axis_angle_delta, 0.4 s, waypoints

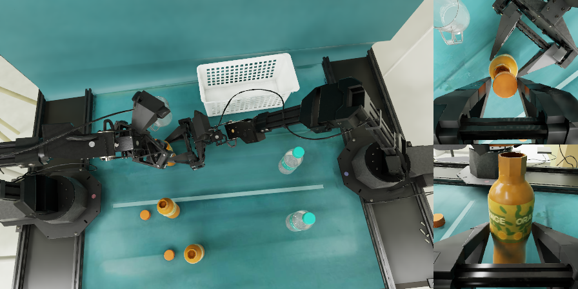R 106 155 86, -17 98 -10, 98 18 0, 43. L 95 164 180, 31 -26 -91, -64 -77 0, 27. Camera -164 21 844, 34 -2 -94, -11 -99 -2

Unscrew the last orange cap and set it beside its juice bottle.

right position: -0.6 0.1 0.0; rotation: 0.08 -0.23 0.97 0.6; gripper: 0.0
left position: 0.2 -0.3 0.4; rotation: -0.52 -0.68 -0.51 1.1; gripper: 0.0
